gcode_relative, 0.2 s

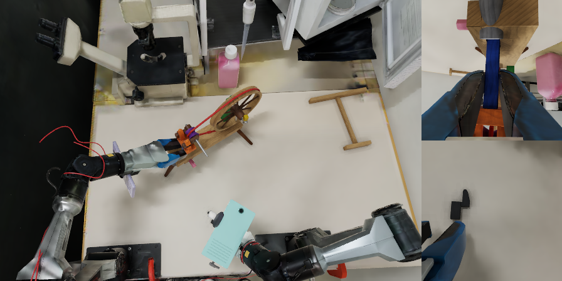R 65 -55 69, 38 36 -85, 81 -57 12, 34. L 310 51 157, 31 -70 -64, 90 44 -5, 16. Camera 46 -24 984, 32 -1 -95, -7 -100 -1

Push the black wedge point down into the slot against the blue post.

T1 G91 G1 X0.2 Y0.3 Z0.4 A-0.1 B0.1 C0.1 S34.3
T2 G91 G1 X-1.8 Y2.5 Z0.0 A-2.0 B-1.3 C-0.3 S0.0
